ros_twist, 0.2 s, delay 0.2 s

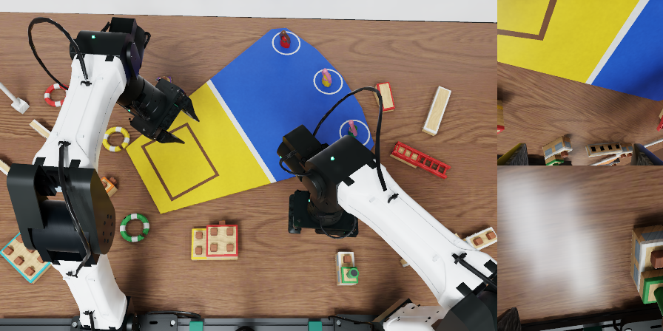R 183 -111 132, -14 -6 -99, -7 -100 7, 69. L 366 137 164, -7 -55 -83, 79 -54 29, 48. Camera 15 40 893, 36 -3 -93, 0 -100 3

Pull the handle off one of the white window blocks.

right_twist: {linear: {x: -0.087, y: -0.073, z: -0.085}, angular: {x: 0.03, y: 0.19, z: 0.01}}
right_gripper: {position: 0.059}
left_twist: {linear: {x: 0.000, y: 0.000, z: 0.000}, angular: {x: 0.00, y: 0.00, z: 0.00}}
left_gripper: {position: 0.048}
